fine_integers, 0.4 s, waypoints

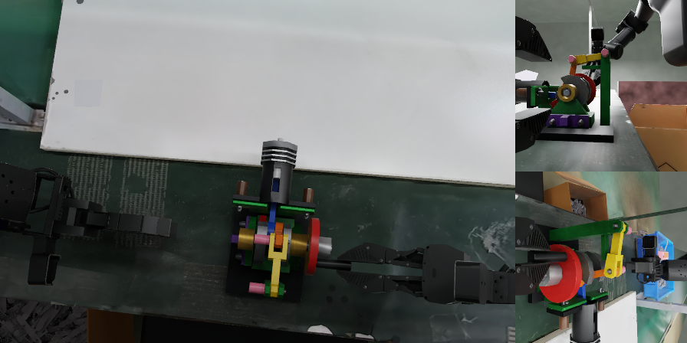R 218 -131 88, 1 86 -51, 100 -2 -2, 15. L 251 155 77, -2 -100 0, 0 0 -100, 59. Camera 203 9 893, 18 2 -98, 9 -100 0
21824,-13075,8821,-16089,-15634,-9016,1503,25060,15505,7679,-196,-22134,22076,5870

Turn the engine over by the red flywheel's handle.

24642,-13052,9743,-15979,-15803,-9280,0,25068,15494,7696,-188,-22200,22102,6026
